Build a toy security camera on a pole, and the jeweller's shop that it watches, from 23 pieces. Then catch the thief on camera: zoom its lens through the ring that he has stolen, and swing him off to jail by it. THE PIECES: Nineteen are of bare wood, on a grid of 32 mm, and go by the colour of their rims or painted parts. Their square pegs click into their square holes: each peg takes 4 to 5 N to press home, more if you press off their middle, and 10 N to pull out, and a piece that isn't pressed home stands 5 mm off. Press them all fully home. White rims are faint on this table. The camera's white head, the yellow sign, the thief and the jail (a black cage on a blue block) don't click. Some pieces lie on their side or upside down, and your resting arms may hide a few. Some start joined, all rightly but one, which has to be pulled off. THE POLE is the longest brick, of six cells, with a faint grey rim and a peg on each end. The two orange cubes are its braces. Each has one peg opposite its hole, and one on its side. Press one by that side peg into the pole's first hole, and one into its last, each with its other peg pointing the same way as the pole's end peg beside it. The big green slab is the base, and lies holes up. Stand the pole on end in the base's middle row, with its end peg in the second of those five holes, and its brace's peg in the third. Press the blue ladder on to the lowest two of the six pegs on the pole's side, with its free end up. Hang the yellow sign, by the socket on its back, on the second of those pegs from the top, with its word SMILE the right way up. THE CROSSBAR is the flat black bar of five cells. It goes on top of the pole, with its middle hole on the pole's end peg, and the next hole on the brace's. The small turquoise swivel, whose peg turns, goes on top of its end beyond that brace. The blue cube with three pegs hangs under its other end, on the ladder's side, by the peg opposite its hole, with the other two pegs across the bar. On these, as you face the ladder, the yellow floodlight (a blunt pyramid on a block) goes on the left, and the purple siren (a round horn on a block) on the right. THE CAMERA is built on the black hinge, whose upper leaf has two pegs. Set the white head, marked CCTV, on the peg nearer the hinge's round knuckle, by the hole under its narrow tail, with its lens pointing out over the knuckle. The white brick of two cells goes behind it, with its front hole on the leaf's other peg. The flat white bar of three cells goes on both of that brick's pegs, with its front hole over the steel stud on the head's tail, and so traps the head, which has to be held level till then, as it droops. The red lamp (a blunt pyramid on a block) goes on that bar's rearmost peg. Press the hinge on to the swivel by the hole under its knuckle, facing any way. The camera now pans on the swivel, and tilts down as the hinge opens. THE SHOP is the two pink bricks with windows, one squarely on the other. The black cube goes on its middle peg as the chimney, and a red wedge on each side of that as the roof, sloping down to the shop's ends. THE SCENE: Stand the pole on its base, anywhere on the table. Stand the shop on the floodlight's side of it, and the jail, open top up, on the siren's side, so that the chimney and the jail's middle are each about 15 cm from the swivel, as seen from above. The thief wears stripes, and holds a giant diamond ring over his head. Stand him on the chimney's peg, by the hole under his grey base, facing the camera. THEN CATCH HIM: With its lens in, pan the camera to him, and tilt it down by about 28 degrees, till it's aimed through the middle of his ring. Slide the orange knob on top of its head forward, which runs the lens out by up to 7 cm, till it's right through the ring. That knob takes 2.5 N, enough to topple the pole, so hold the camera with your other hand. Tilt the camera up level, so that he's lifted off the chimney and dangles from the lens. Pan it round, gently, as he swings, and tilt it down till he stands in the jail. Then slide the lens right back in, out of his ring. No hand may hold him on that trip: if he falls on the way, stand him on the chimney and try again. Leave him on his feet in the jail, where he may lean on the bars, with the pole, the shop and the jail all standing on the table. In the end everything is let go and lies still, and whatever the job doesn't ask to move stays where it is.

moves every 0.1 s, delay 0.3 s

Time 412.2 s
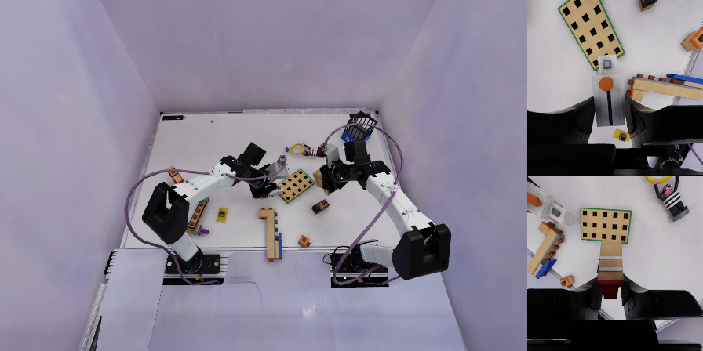C559 R554705362453578541573509568031 L500715359557581512519501402050

R505517509503489512490 L535483495501491498490
R507514509505489513490 L534482496502489497490
R511515512506489515490 L540480494502488497490
R517516512507491515490 L546479489502489495490
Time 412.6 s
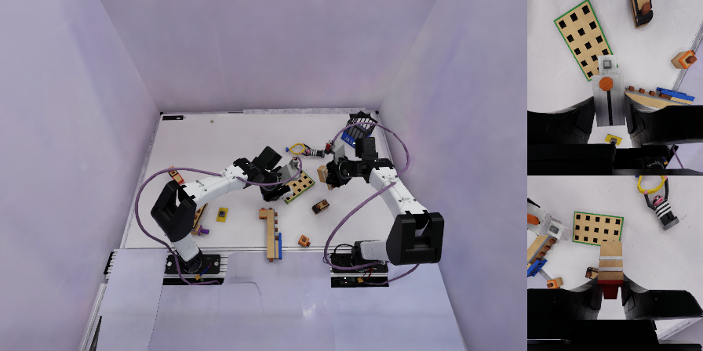C559 R559708370445572541568511572031 L510714355554583514525500403050

R515516510509490516490 L549478488503489494490
R509511505509490515490 L539479492503490494490
R509509504510491515490 L539479492503489493490
R508508502510491514490 L539480492503489492490
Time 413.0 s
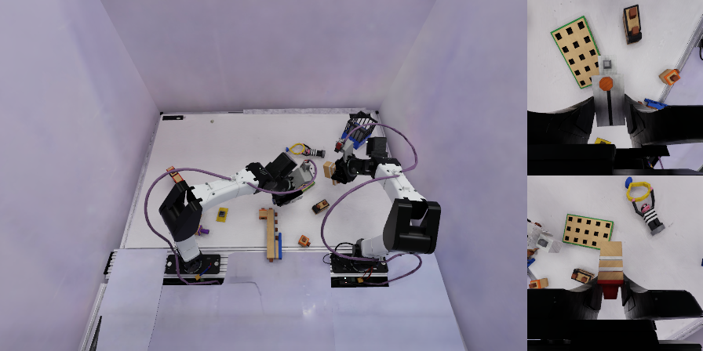C559 R567711376437564545564510576031 L520713350552584518532501405050

R503508498507492513490 L533480497503491492490
R503508496506493512490 L532485496503492491490
R500507494506494512490 L528489499503493491490
R500506493505495512490 L526491500503493492490
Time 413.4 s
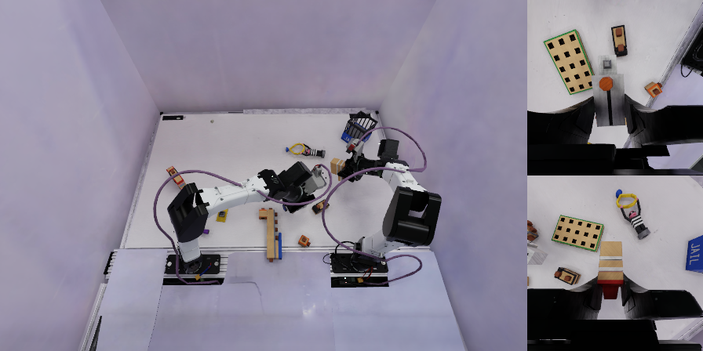C559 R574713381432553550561505579031 L530712344551583522538501408050

R501507492503496512490 L522495502503494493490
R498507492502495511490 L518498503502496494490
R495507491501495511490 L514498505502497494490
R494507490500496511490 L511500507502497495490
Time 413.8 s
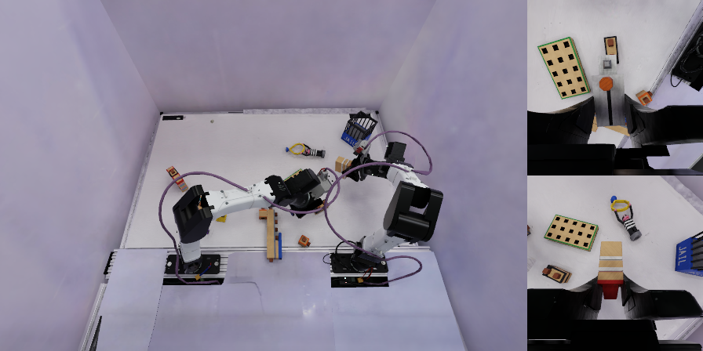C559 R578713383429547553560500580031 L535712341553581525542500409050

R493505490499496510490 L508500506502498496490
R493506489499497510490 L506502505502498497490
R493507489499497510490 L506504504502499497490
R494507489499497511490 L506505504502499497490
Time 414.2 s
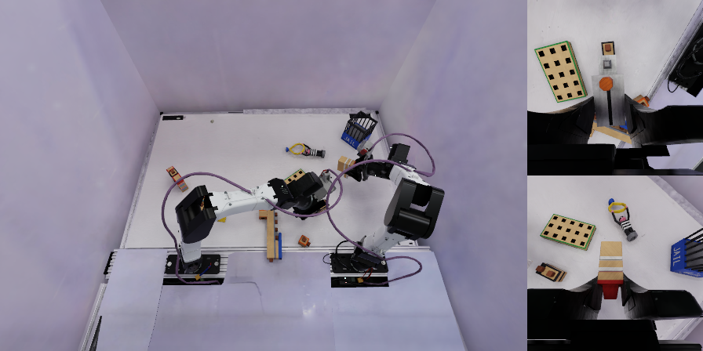C559 R581713384428542555559496581031 L538714340554580526544499410050

R493508488498497511490 L506502504502499497490
R491508488496496510490 L507499504502499497490
R489508487496496510490 L507496504502499497490
R488507487495496510490 L506495504501499497490
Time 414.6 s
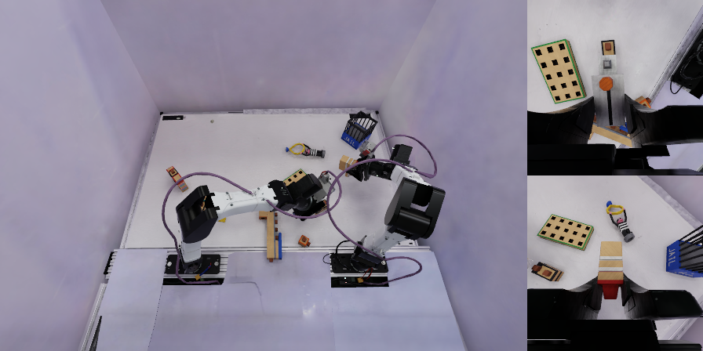C559 R583713385428540556559494581031 L538716340554580527545500411050

R488506487495497510490 L506496504501499497490
R488506487495497510490 L505496504501499497490
R488506487494497510490 L505496504501499497490
R488506487494497510490 L505496504501499497490
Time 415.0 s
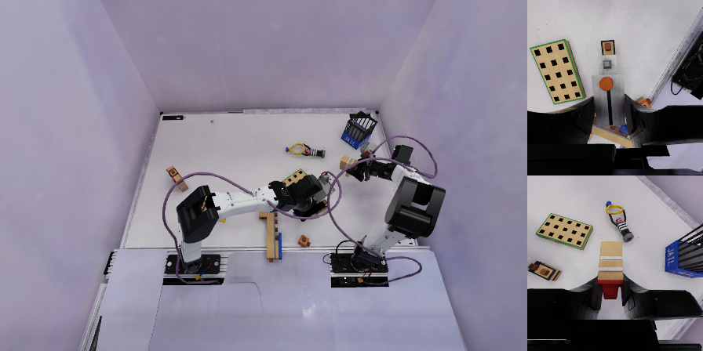C559 R583713385427539556558493581031 L538717340554579527545500411050

R488506487494497510490 L505496504
R488506487494497510490 L505496504
R488506487494497510490 L505496504
R489506487495498509490 L505496504
R491505489496498507490 L505495504
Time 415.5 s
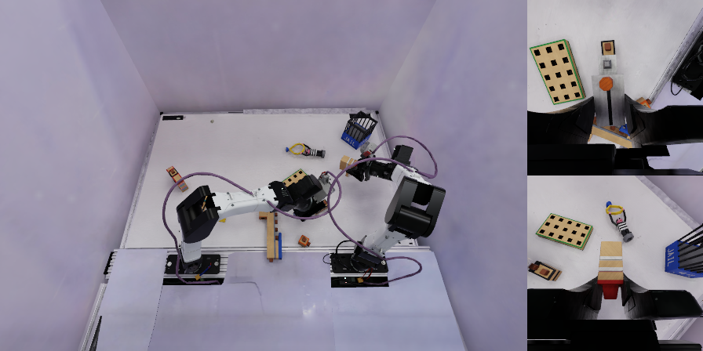C559 R583713385427539556558493581031 L538717340555579527545500411050

R494503492497499505490 L505495504
R497500495498500503490 L504496504
R498500496498500503490 L504496504
R498501496 L504496503
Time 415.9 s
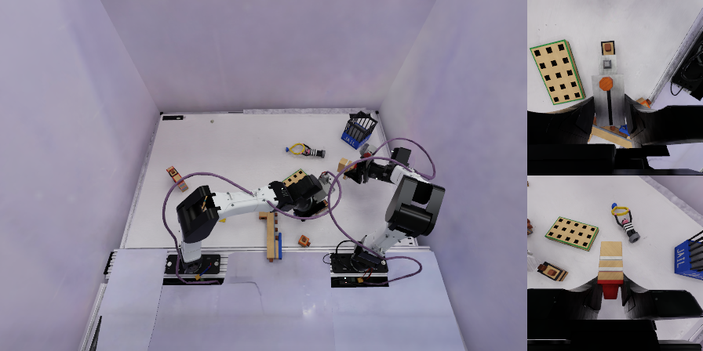C559 R581715383424536553557499582031 L538717340555579527545499411050

R498501496498500502490 L503496503
R498501496 L503496503
R498501497 L503496503
R498501497 L503496503
R498501497 L503496503
R498501497 L503497503
R498501497 L503497503
R498501497 L502498502
R498501497 L501498502
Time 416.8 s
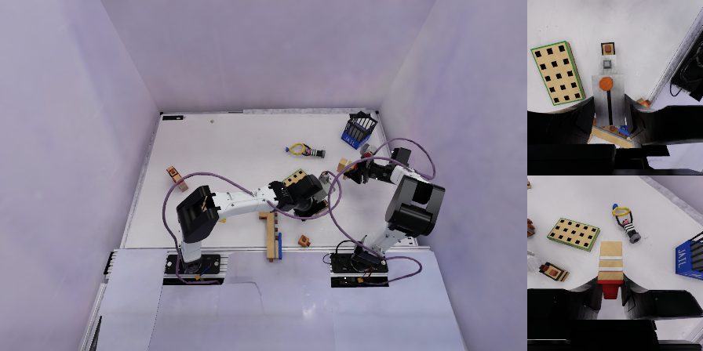C559 R581715383423536553557500582031 L539716340556578528545499411050

R498501497 L501498502
R499500497 L501498502
R499500498 L501498502
L501498502
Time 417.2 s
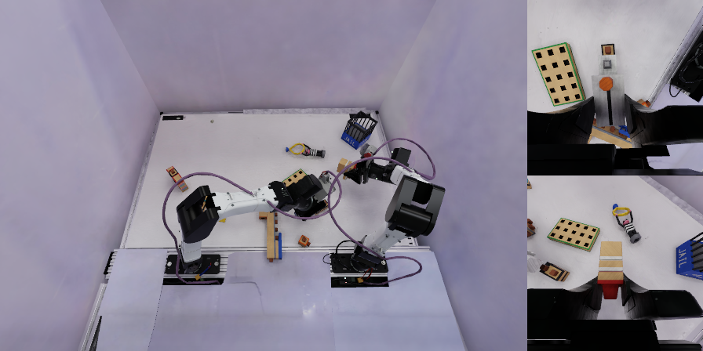C559 R581715382423536553557500582031 L539716340556578528546499411050

L501498502
L501498501
L502501502
L504507503
